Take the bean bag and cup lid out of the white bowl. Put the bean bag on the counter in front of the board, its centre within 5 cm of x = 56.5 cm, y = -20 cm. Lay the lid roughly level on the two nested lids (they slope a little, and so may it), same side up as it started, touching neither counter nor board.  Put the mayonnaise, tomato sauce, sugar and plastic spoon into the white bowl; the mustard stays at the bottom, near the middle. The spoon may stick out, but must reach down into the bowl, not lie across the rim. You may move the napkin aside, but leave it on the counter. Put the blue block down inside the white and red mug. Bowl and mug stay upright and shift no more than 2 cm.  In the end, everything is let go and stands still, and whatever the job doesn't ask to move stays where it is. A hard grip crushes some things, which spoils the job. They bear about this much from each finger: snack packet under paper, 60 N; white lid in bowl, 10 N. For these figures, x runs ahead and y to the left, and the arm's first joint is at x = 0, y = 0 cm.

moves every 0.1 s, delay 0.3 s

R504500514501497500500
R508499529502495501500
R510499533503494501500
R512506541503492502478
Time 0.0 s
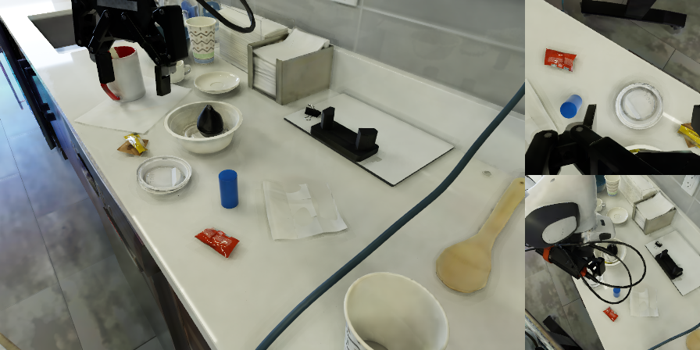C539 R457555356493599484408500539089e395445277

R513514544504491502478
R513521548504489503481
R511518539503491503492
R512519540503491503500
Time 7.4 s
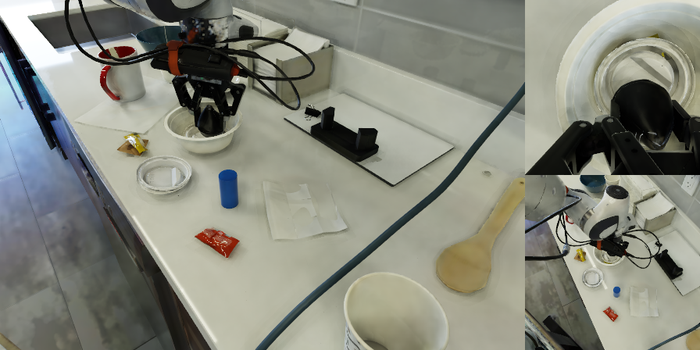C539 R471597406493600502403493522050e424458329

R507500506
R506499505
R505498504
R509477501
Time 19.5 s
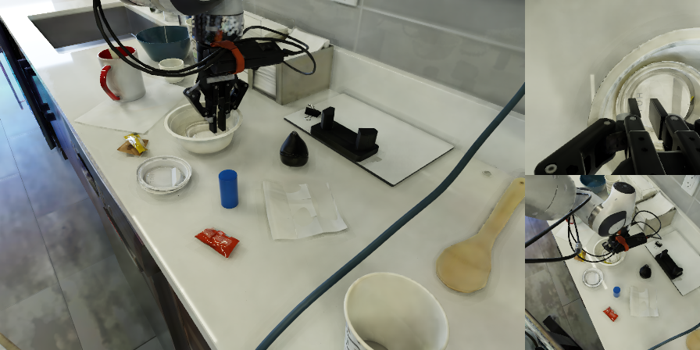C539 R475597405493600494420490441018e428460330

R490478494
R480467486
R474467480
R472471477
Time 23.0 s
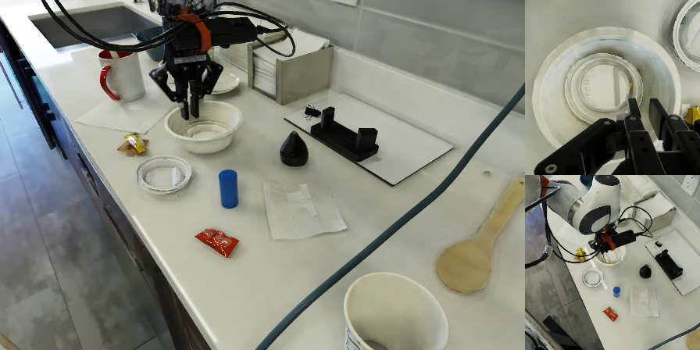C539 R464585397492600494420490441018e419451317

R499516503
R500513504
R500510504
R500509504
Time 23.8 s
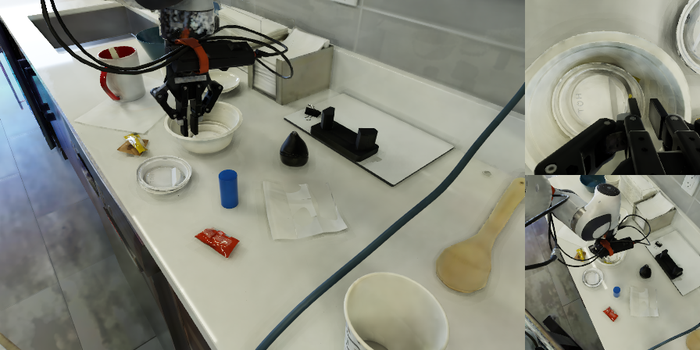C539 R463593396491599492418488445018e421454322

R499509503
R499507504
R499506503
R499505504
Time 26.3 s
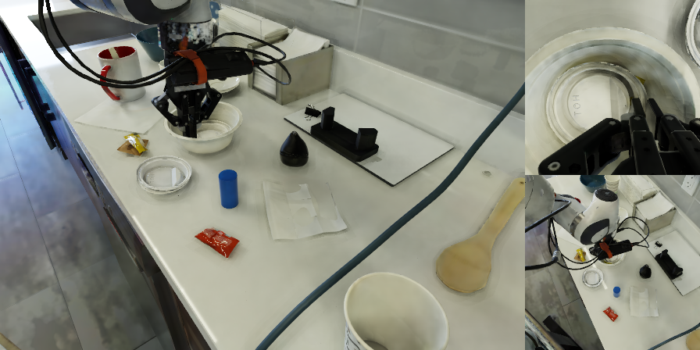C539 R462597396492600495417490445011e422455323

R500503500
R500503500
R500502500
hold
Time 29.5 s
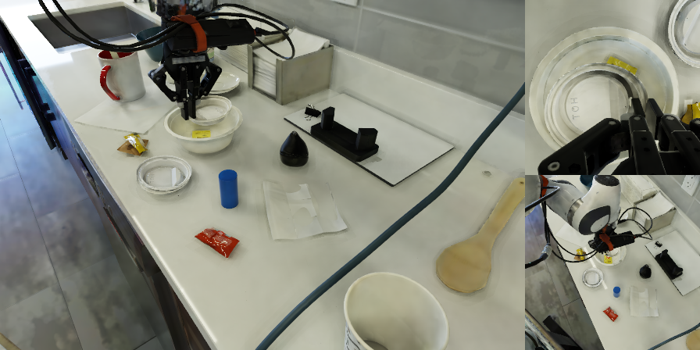C539 R463585397492600495417490445011e418451317

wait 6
R495485489500500502500
R489470477499500503500
R482463466499500505500
R477460457499500506500
R474464456500500506500
R471473453501500506500
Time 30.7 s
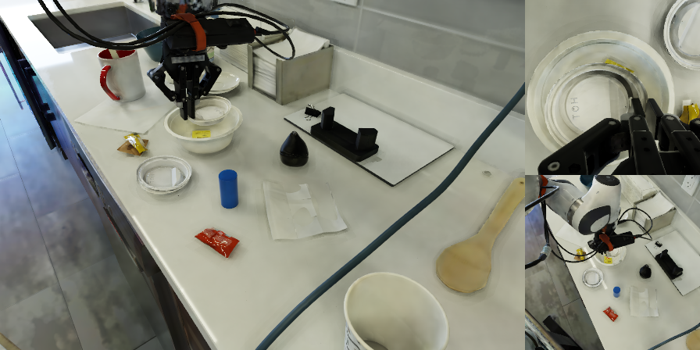C539 R463583395491599493417489445011e417450315

R469481451501499507500
R470486452501499507500
R470496453500499507500
R471503454501499507500
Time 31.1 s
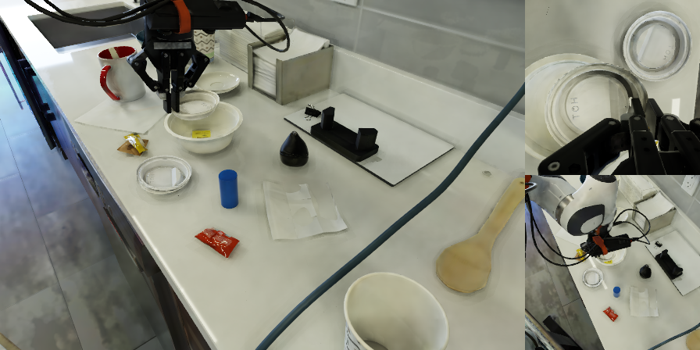C539 R458575384487599492418485446011e411446305

R472508458501500507500
R478518470501500507500
R485524482502500506500
R491527492502500505500
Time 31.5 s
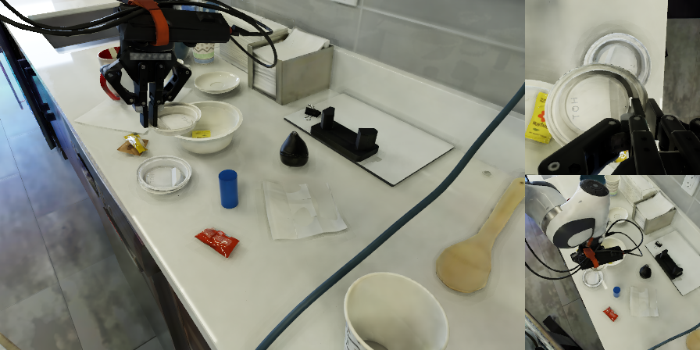C539 R452575371482598490419480445011e406444296

R494527497502500504500
R497522500502500503500
R498519502502500503500
R498516502
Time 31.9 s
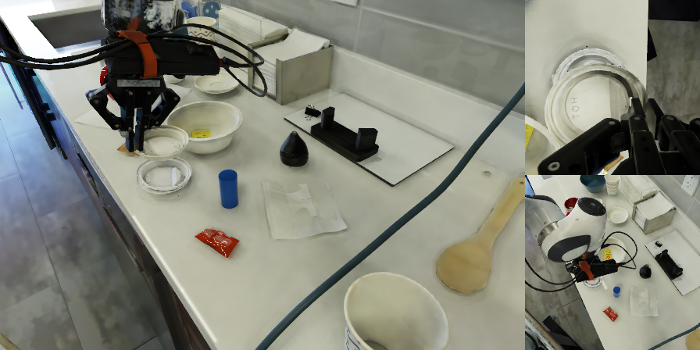C539 R447582364478597490420476446011e406444295

R499514503
R498511502
R498510502
R498510502
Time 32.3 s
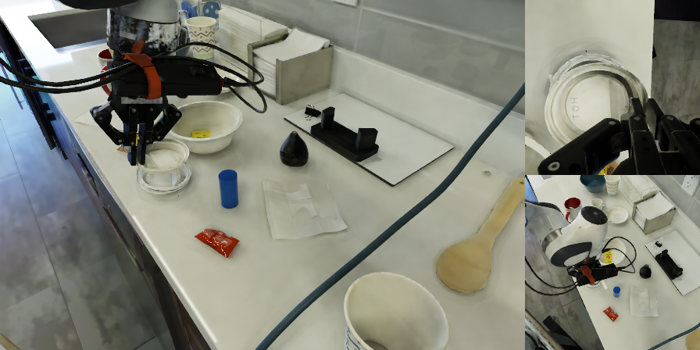C539 R447587364477597489420475445011e409445299

R498509503
R498509503
R498508503
R498506502
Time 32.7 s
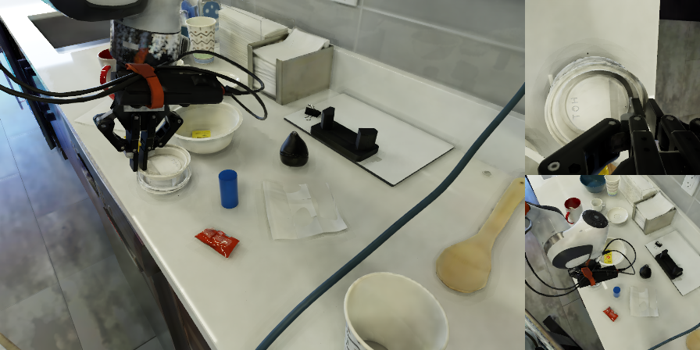C539 R447590364477597489420475445011e410445301

R498504502
R498502503
R498501503
R498501503
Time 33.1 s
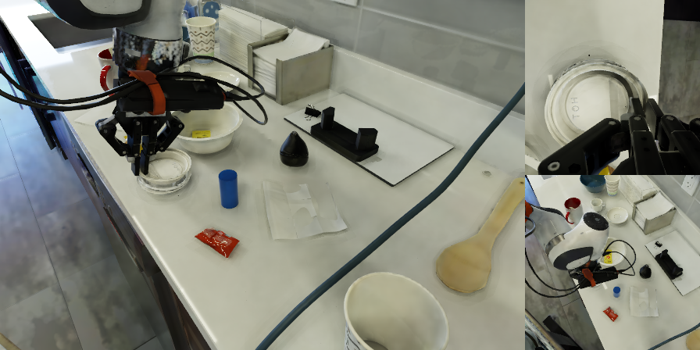C539 R447592364476597489420475445011e411446303

R498501502
R499501501501500500508
R499501500500500500508
R499501500500500500506
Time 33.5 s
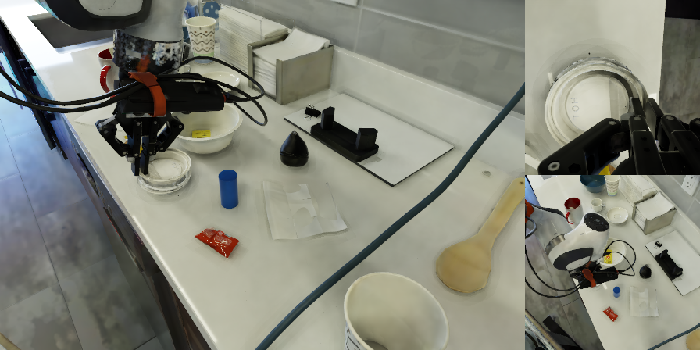C539 R447592364476597491420475445011e411446303

hold
hold
hold
hold
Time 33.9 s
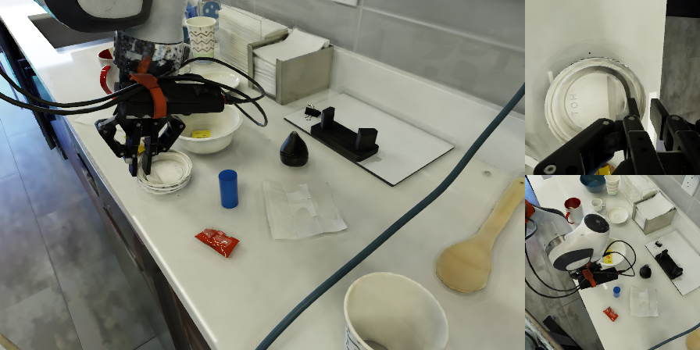C539 R447593364475597491420475445019e411446303

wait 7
R500494500
R501488500
R502477500
R503466500
R514465489501497498500
R524469478502494496500
R530476469502492495500
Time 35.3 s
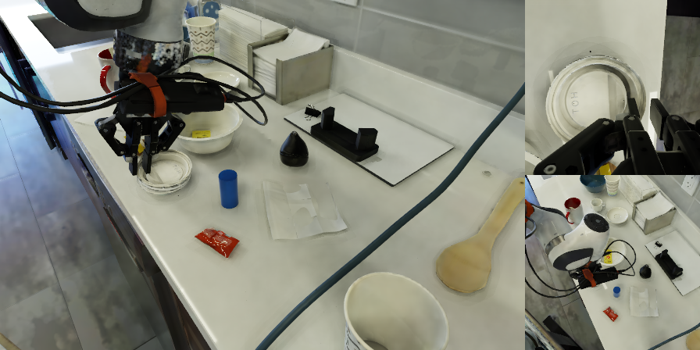C539 R447591365475597492420475445019e411445302

R533485462502490495539
R533492459502489494539
R534497458503488493537
R526498468503491494526
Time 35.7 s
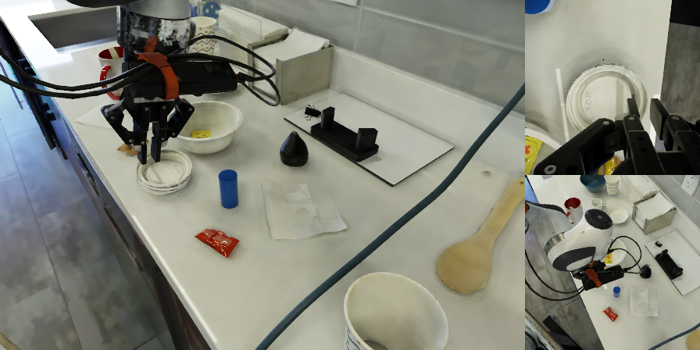C539 R454585362479598494422480441020e408444296

R527498468503490494517
R529498468503489493508
R533499466503488492500
R527498470503491493500
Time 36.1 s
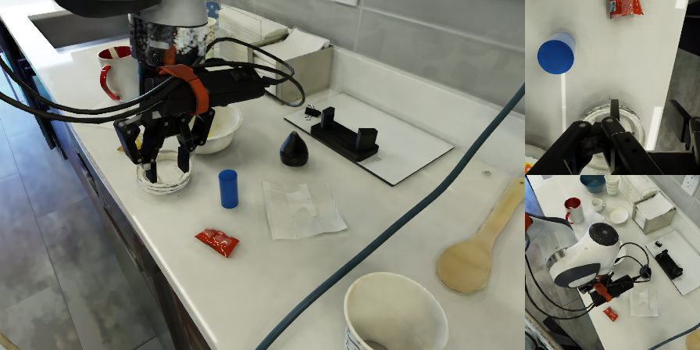C539 R464585352484599495427485433054e408444292

R524498473502492493500
R521497476502492494500
R519496479502492494500
R516496481501493495500
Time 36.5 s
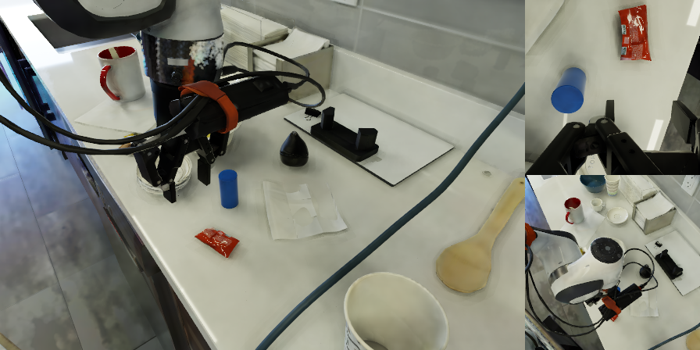C539 R472587344491600497433492426058e408444290

R514496483501495496500
R511495485501495496500
R510495486501496497500
R509496487500496497500
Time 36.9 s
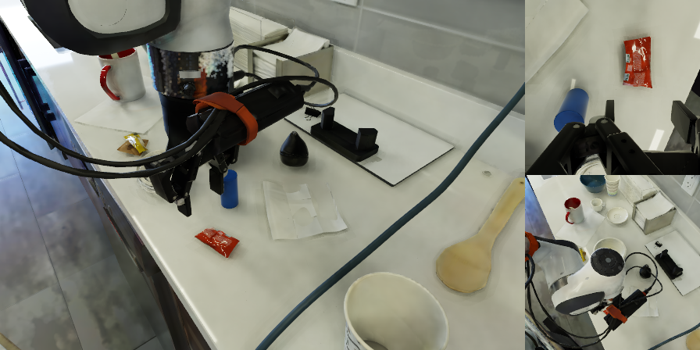C539 R478587339495600499438496422058e409444289

R509496487500496497500
R509496487500496497500
R508496488500497497500
R506496490500498498500
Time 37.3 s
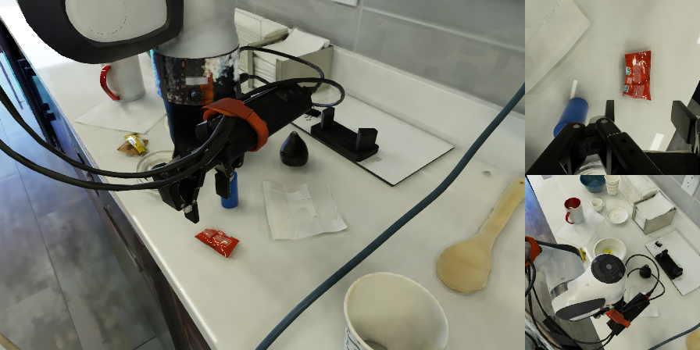C539 R480588337497600500440498420058e409444289

R504496492
R502496494
R502496494
R502496494
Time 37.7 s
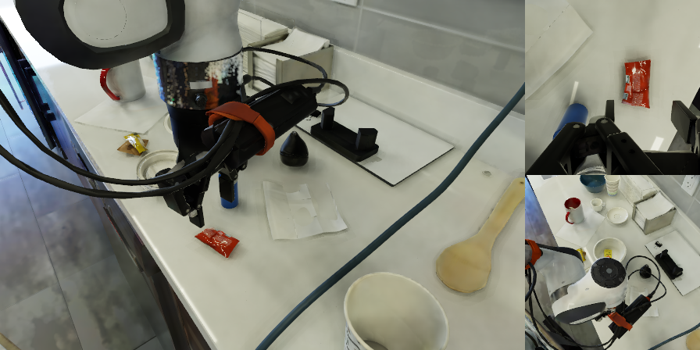C539 R482588335498600500441499419058e409444289

R502496495
R501496497
R499496499
R498498500
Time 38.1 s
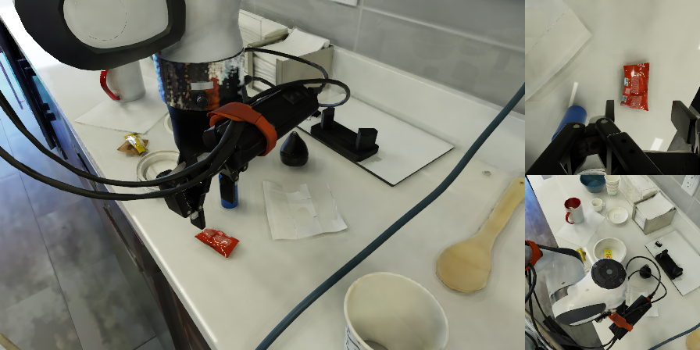C539 R482587334499600500442499419058e409444288

R498499501
hold
hold
hold
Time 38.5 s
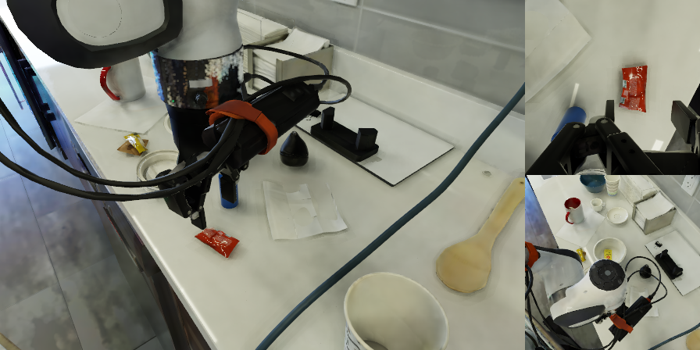C539 R483586334500600500442500418058e408444287

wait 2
R500513500499499500500
R500523500
R501530501499498500500
R502533502
R503531503500497500500
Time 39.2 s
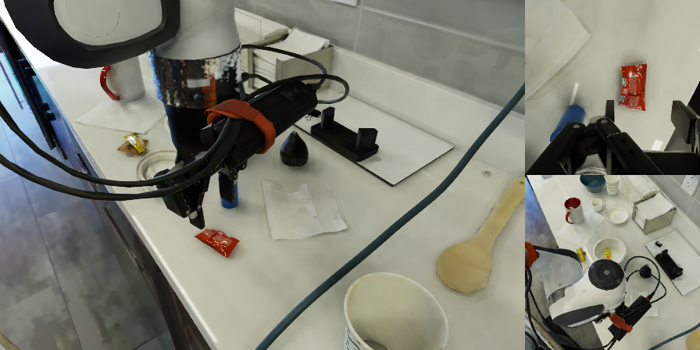C539 R482587334500600500443500418058e408444288

R504527504
R503521505
R503518505
R503515506
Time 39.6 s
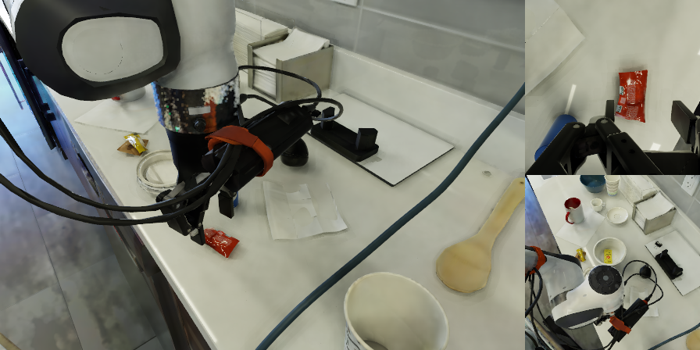C539 R482594333500600500444500417058e413445292

R504515506
R504514505
R504513505
R504512505
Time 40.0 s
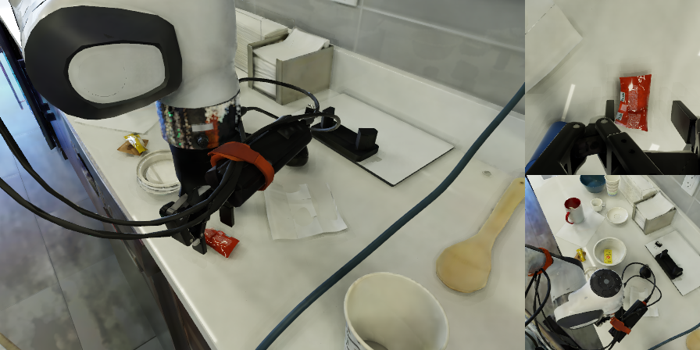C539 R482598333500600500445500416058e416446296

R504509505
R504508506
R504506506
R504505506
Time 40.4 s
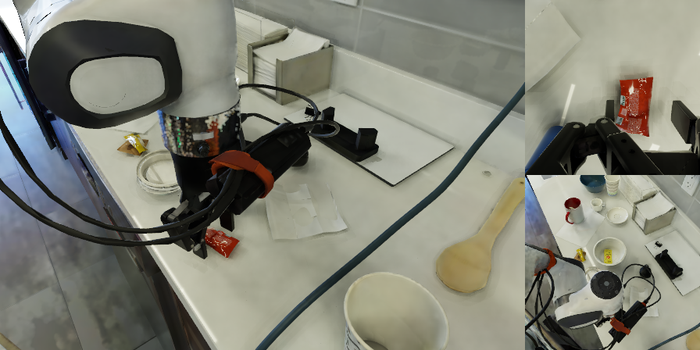C539 R482600333500600500445500416058e418446298

R504505506
R504505506
R504505505500500500460
R504504502499500500460
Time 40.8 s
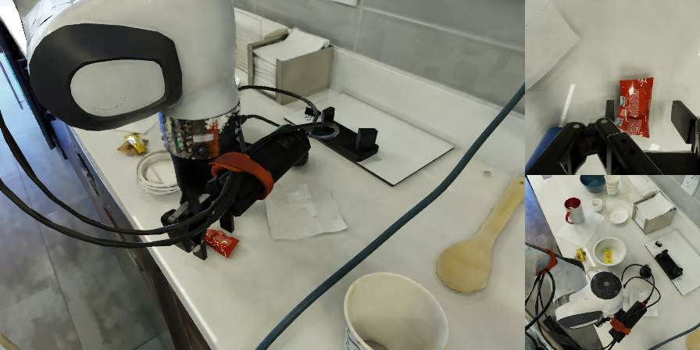C539 R481601333500600500445500416058e418446298

R504503500499500500460
R503501499500500500460
R501500498500500500465
R499499498500500500470
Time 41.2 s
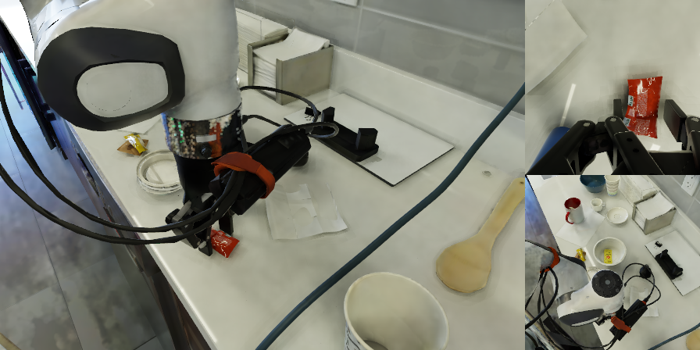C539 R482602334500600500445500416040e420447300

R499499498500500500470
R498499499500500500470
R498499499
R498499500
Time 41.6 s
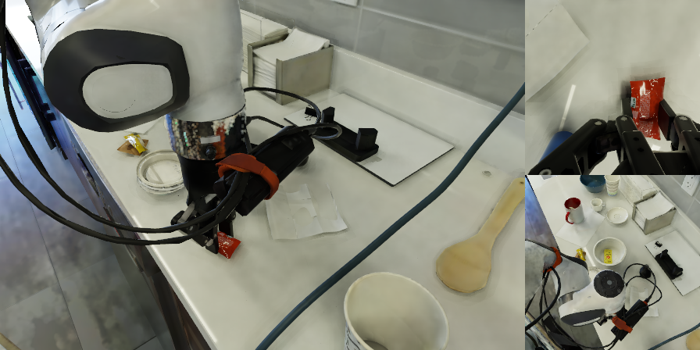C539 R483602334500600500445500416030e420447301

R498499500
R498499500
R498499499
R498499499
R498499499
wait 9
R502499501
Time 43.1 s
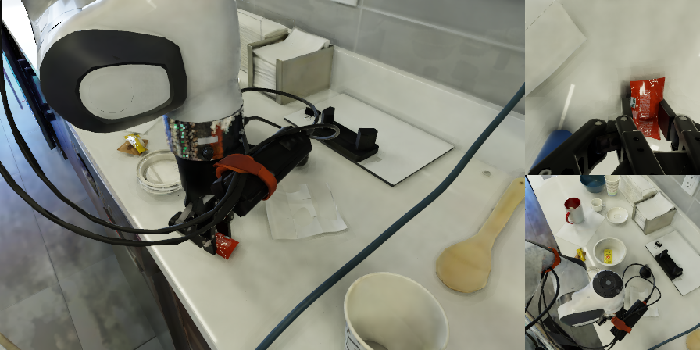C539 R482602334500600500446500416030e420447300

R501478506500502500490
R500457512
R497439521500505501490
R495428529501506501490
R493425535501507501490
R491426537500507500490
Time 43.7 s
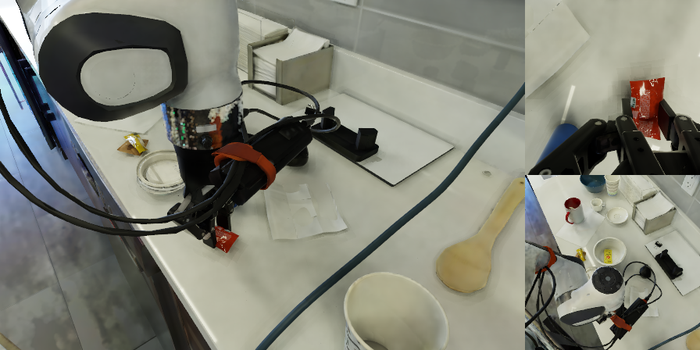C539 R482597335500600499444499417030e417446297

R490435543499508501490
R490444549499508501490
R490463552499507501490
R490479554499506502490
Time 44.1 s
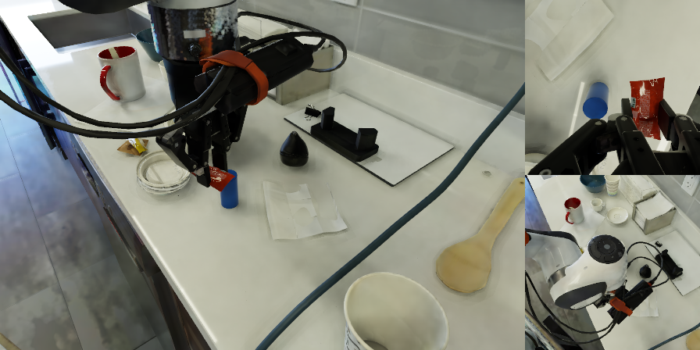C539 R481576345501600501439501421030e405444285

R489492554499506503490
R490500555498506504490
R492505556498506504490
R492507558498506504490
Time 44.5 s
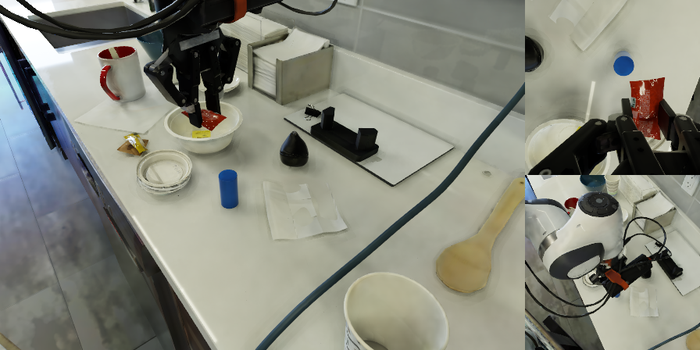C539 R478563358503600502434503425030e401444283

R493513558498505504490
R492519558498505504490
R492523557498505504490
R493532553499506504490
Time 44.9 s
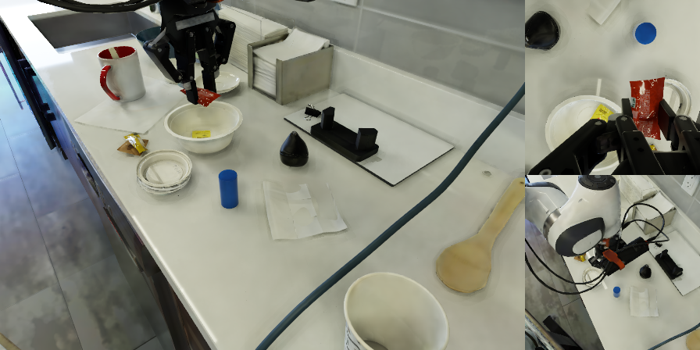C539 R476562372503600502429504429030e404444290

R495539550499506504490
R496544547500506504490
R496548545500506503490
R495550544500506503490
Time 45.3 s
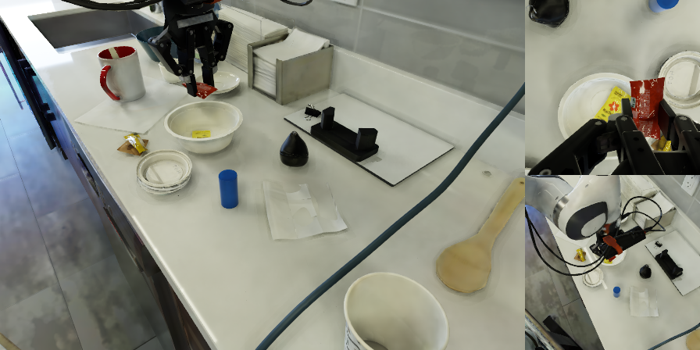C539 R473566384502600500426502433030e409445300

R494551542500506503490
R495539534500504503490
R496538528500503503490
R497536523500502502490
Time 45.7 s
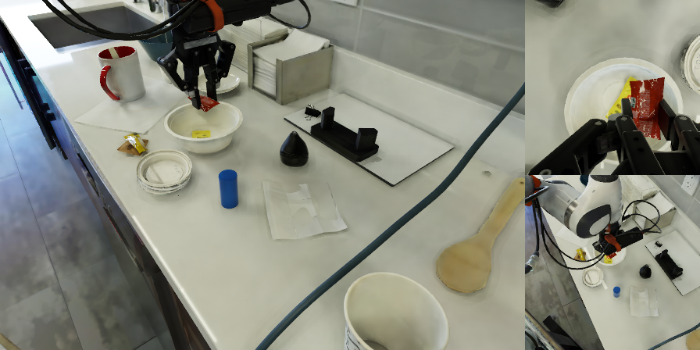C539 R473576392502600500423501437030e415448309

R497535520
R496534519
R496531517
R496527516
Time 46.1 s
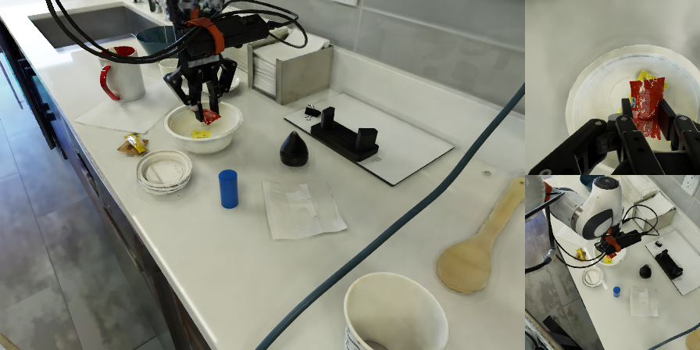C539 R472587398502600499421501439030e419452318

R496522515
R496520514
R496519513
R495520512
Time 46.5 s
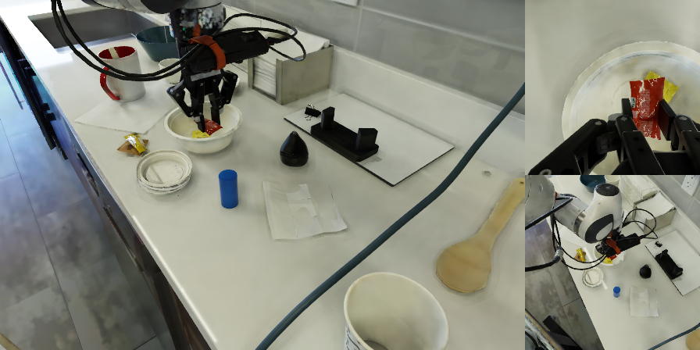C539 R472593400502600499421501439030e422454322

R495519512
R495518511
R495517511
R496515511
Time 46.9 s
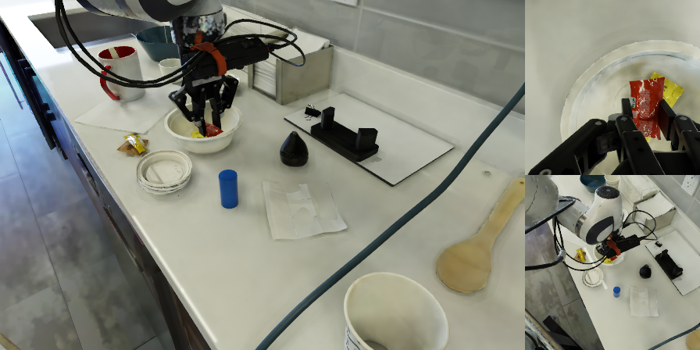C539 R472596400502600499421501439030e423455324

R496513511
R496512511
R495511511
R495511511501501502514
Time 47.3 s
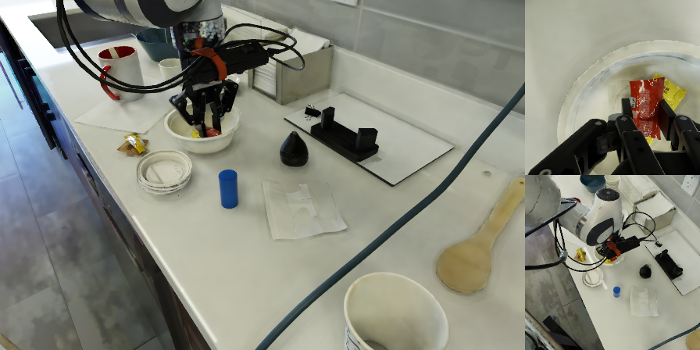C539 R472597400502600499421501439030e423456325

R496510510501501502510
R498508507501501502510
R499504504
R501501501
